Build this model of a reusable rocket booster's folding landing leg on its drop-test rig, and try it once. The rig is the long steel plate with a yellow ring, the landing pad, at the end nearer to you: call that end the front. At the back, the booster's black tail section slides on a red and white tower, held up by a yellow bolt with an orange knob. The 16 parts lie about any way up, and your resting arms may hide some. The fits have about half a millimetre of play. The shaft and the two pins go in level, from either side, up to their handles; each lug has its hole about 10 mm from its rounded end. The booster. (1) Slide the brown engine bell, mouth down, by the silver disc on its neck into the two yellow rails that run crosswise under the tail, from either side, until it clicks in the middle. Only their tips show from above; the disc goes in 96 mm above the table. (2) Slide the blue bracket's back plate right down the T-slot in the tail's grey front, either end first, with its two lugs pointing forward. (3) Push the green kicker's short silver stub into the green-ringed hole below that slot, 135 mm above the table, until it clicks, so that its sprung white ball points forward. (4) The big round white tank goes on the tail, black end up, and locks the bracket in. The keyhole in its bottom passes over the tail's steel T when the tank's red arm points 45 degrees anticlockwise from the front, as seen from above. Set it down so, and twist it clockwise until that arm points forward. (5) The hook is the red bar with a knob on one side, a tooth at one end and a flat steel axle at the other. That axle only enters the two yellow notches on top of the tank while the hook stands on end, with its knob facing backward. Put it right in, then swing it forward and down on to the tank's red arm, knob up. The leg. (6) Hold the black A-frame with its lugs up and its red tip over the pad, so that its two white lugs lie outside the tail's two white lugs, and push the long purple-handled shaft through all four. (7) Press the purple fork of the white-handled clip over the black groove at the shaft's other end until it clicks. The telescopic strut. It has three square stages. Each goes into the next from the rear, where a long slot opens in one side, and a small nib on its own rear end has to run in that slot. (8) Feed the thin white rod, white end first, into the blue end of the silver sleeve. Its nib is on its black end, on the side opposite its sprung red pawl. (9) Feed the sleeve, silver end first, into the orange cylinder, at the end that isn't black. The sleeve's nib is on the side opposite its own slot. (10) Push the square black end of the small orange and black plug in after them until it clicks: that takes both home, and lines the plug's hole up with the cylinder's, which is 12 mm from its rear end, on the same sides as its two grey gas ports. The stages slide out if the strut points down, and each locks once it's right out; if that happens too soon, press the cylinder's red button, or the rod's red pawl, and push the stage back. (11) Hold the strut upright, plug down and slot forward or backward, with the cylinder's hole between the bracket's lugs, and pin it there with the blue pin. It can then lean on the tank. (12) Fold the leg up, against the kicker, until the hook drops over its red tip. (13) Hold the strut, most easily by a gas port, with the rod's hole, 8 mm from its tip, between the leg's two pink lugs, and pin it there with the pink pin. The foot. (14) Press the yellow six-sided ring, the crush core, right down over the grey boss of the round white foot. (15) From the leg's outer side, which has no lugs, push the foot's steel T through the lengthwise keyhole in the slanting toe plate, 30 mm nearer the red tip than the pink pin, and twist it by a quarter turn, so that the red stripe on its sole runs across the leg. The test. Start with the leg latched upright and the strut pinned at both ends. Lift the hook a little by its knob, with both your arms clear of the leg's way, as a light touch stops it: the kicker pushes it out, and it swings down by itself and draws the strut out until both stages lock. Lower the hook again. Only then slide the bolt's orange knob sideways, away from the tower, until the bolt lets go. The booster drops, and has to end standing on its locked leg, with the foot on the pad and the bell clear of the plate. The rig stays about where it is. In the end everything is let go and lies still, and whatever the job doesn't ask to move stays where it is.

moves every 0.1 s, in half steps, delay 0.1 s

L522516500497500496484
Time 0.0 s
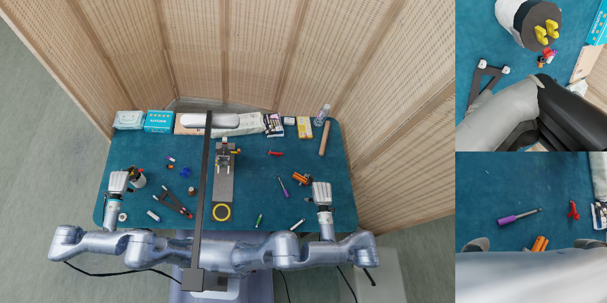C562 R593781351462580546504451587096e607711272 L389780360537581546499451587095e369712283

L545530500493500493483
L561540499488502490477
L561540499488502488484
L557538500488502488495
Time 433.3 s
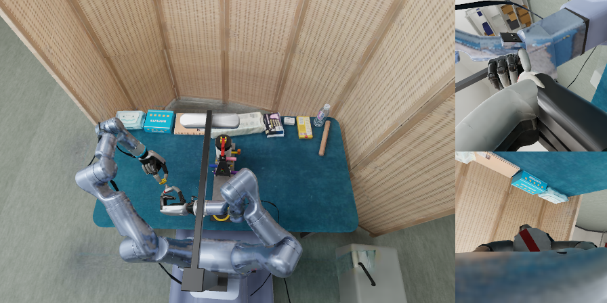C562 R437751335465535587415527455041e504676312 L430750346550519415528589536029e404673324

L510502490497502494490
L505502493
L501502496
hold
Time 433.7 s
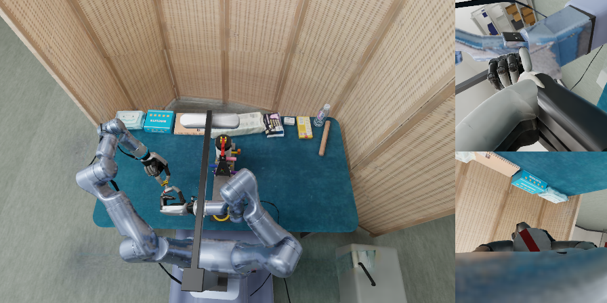C562 R437751335465535587415527455041e504676312 L432750344549516414531589534029e404673324

hold
hold
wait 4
L504500501500504500490
L509498503500508498490
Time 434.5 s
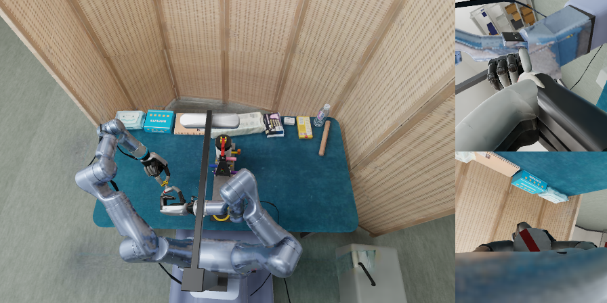C562 R437751335465535587415527455041e504676312 L432750344549516414531589534029e404673324

L512498498500506498490
L509500494
L506500491
L506500491
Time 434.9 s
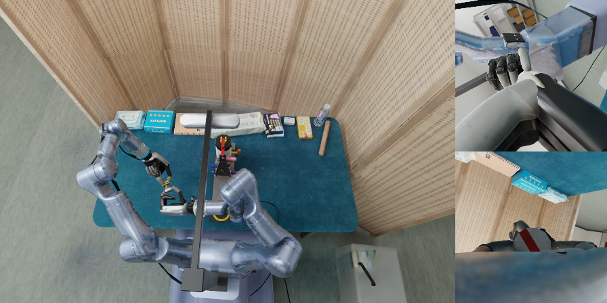C562 R437751335465535587415527455041e504676312 L433750344547515413533589533029e405673324

L505500495
hold
hold
hold
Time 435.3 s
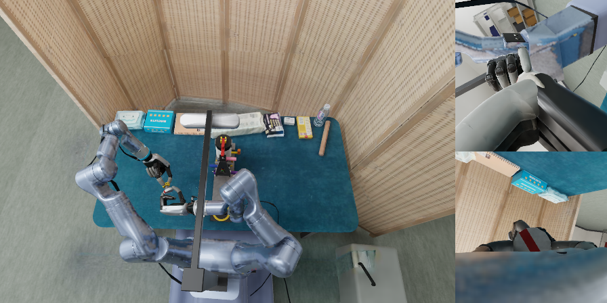C562 R437751335465535587415527455041e504676312 L434750343547515413533589533029e404672323

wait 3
L500500498
L500502498
L503502495
L505502491
L504500489
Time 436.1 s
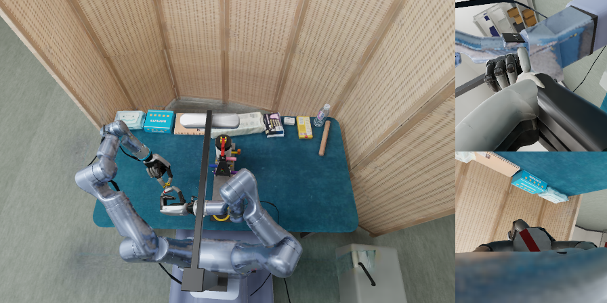C562 R437751335465535587415527455041e504676312 L434751342547515413533589533029e405672323

L504502489
L505500493
hold
hold
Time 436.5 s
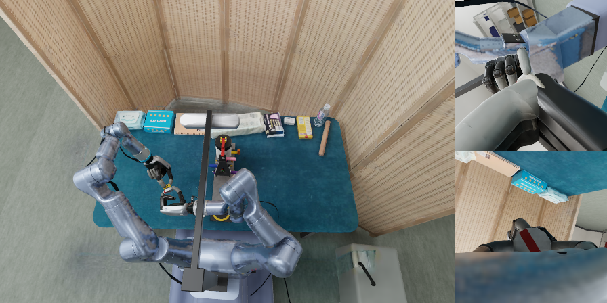C562 R437751335465535587415527455041e504676312 L435751341547515413533589533029e404670322

hold
L503500495
L505502491500500498490
L506502489
L506500489
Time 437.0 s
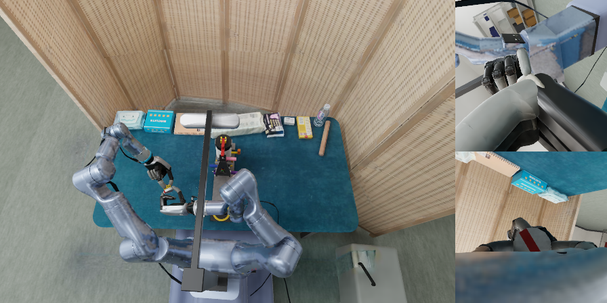C562 R437751335465535587415527455041e504676312 L436751340547515413533588533029e404670321

L503500493
L503500493
L503500495
L503500495
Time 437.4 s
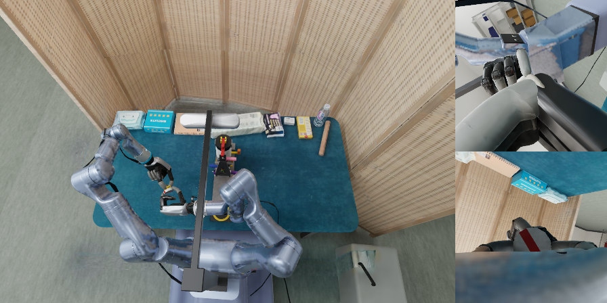C562 R437751335465535587415527455041e504676312 L436751339547516413533588534029e404669321

L503498495
L503498495
L503498495
L503498495
L501500496
L501498496
L504498497
L504498497
L502498498
L502498498500500498526
L502500498500500498526
L504500497500500498519
L498502500500500500507
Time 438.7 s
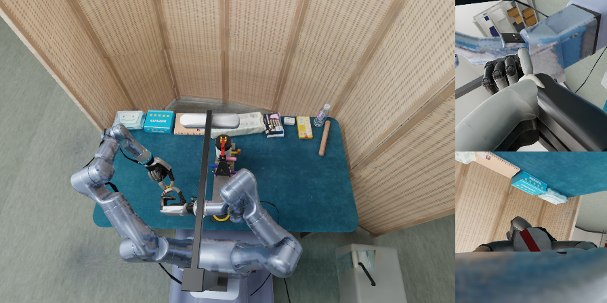C562 R437752335465535587415527455042e504677312 L436751339547515413534588533041e404669321

R498496500 L498500500500500500505
R498496500
hold
L494500511
L489498520
R502506498 L486498525
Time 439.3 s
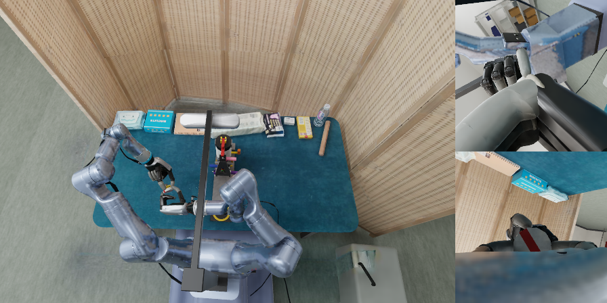C562 R437750336465534587414526455042e504676312 L436750340546513412535588532044e404670322

R501506496 L486498523
R501506496 L487500519
R502506498 L487500519
R502504498 L489500518
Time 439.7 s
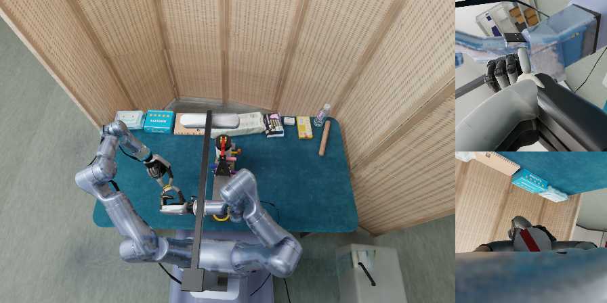C562 R437751336465534587415527455042e504676312 L434750342547513413534588532044e404673324

L489498518
L491498516
L494500511
L495502507
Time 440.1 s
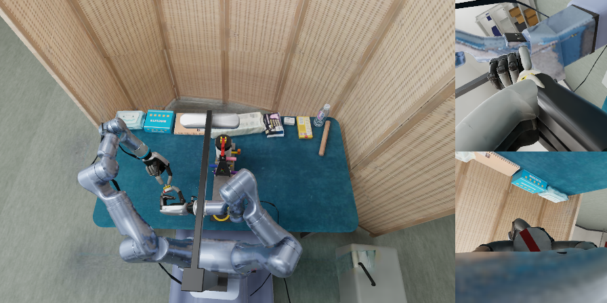C562 R437751335465535587415527455042e504676312 L433750345547514413534588532044e404675325

L495502505
L495502505
L495502505
L497500505
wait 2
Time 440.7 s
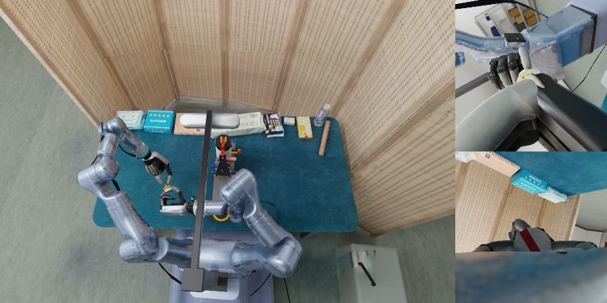C562 R437751335465535587415527455042e504677312 L433750345547514413534588533044e404675325

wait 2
R521502517490508510490
R541504535479514518490
R557504545475518521490
R559500545476518523490
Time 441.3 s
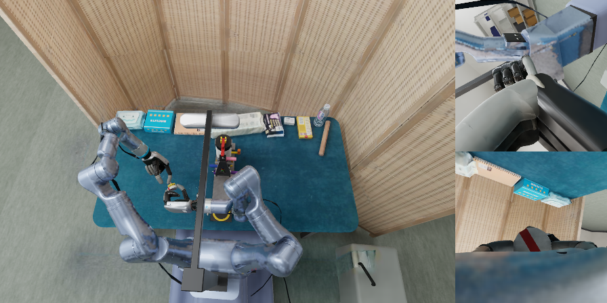C562 R443752339467541585410516458042e508681318 L433750345547514413534588533044e404675325

R562500540476518525490
R563498538478518526490
R539498524487512517490
R541496523489512516490
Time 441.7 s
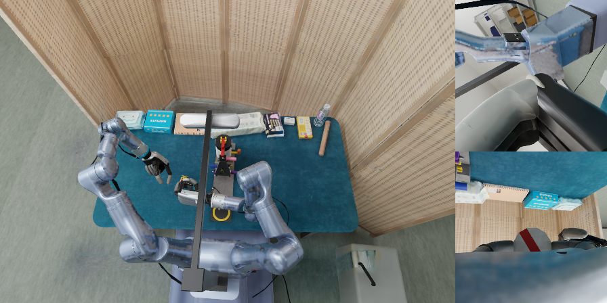C562 R455752347470550582405494470042e519690328 L433750345547514413534588533044e404675325

R554492527483516521490
R545496525488514514490
R544494519491512516490
R557492523488516522490
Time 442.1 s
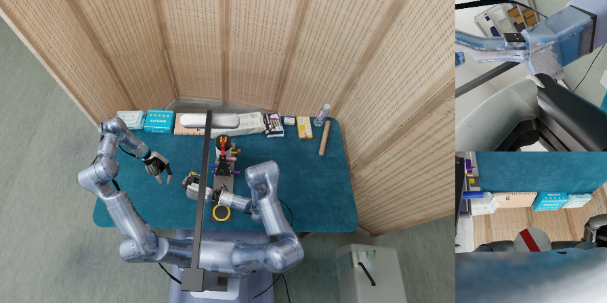C562 R463751351471553580404481478042e525694331 L433750345547514413534588533044e404675325

R549494522489514516490
R548494520491514516490e561526514
R561492522489518520490e579534512
R554494521491516518490
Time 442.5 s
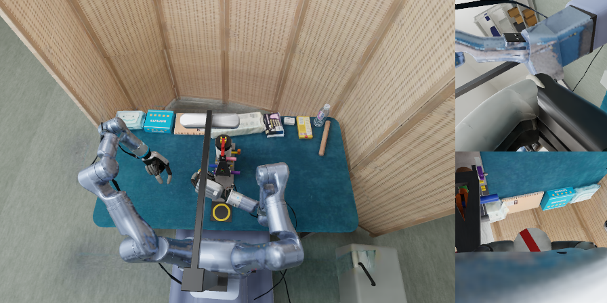C562 R474750355472556578406467490042e535701334 L433750345547515413534588533044e404675325

R552492517493516517490
R553492515493516517490
R551496515494514513490e574524495
R539498511496510511490e576518493
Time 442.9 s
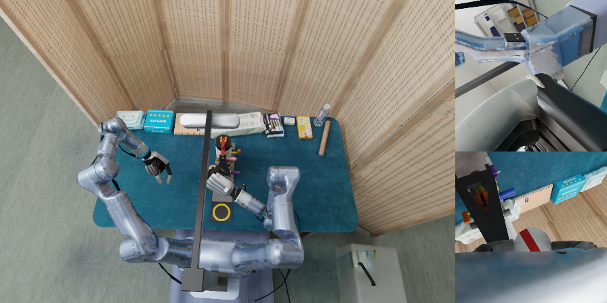C562 R486748358474558577411455504042e547707335 L433750345547515413534588533044e404675325

R527498516497508509490
R520500519499506504490
R516500520498504502490
R513500518500504502490e531502492
